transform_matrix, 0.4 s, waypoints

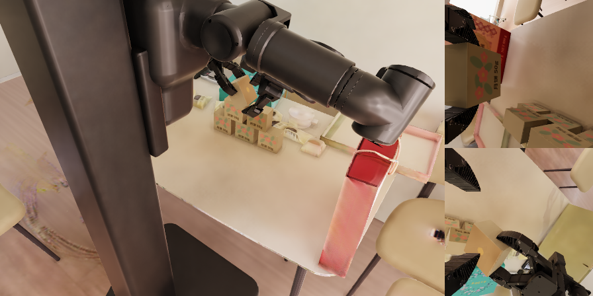R 272 -81 318, 15 69 -71, 82 30 48, 99. L 333 -11 299, 2 -74 -67, 97 17 -16, 86. Camera -519 -587 905, 61 47 -65, 61 -79 0
right matrix: -0.544 0.825 0.153 0.272 0.655 0.304 0.692 -0.081 0.524 0.477 -0.706 0.318; gripper: 0.099
left matrix: -0.233 0.972 0.025 0.333 0.648 0.175 -0.741 -0.011 -0.725 -0.157 -0.671 0.299; gripper: 0.086

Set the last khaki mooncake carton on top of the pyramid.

right matrix: -0.432 0.887 0.162 0.282 0.707 0.221 0.672 -0.078 0.561 0.405 -0.722 0.309; gripper: 0.098
left matrix: -0.463 0.870 0.169 0.360 0.621 0.454 -0.639 -0.003 -0.633 -0.191 -0.750 0.298; gripper: 0.084
